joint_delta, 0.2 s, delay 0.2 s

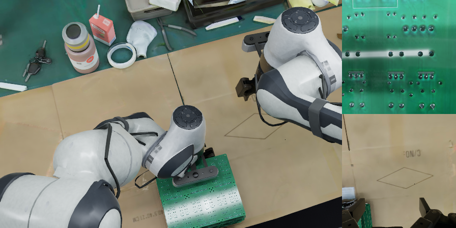R joints 40 -15 -33 -141 -11 127 19, 451 -249 230, 0 -1 -100, -7 -100 1, 88. L joints 1 30 -39 -133 29 149 121, 356 -29 7, -13 0 -99, 2 100 0, 88. Camera 81 108 1266, 35 -10 -93, -28 -96 0

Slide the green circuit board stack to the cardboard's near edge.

R498501501500506500496500 L510464487442484523464500
